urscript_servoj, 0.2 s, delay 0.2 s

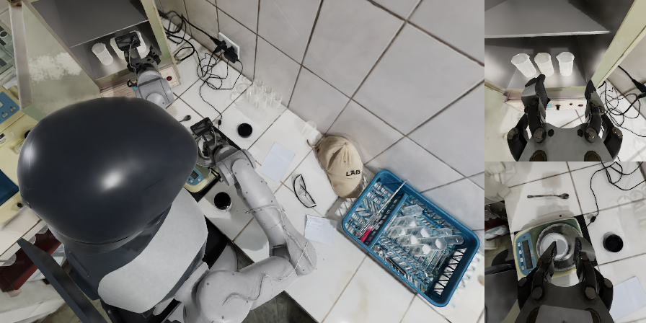R joints -31 -67 23 -114 -33 3 60, 328 135 139, 18 74 -65, 97 -24 -1, 32. L joints 69 -106 -106 -130 141 23 -65, 378 506 277, 39 89 -24, 91 -41 0, 70. Camera 123 -211 1016, 24 22 -94, 67 -74 0
servoj([-0.5485, -1.1692, 0.3987, -1.9940, -0.5824, 0.0538, 1.0524]) # right
rq_move(187) # right
servoj([1.1968, -1.8574, -1.8527, -2.2622, 2.4596, 0.4048, -1.1333]) # left
rq_move(107) # left

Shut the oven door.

servoj([-0.4998, -1.1646, 0.5131, -2.0623, -0.4614, 0.0211, 1.0725]) # right
rq_move(152) # right
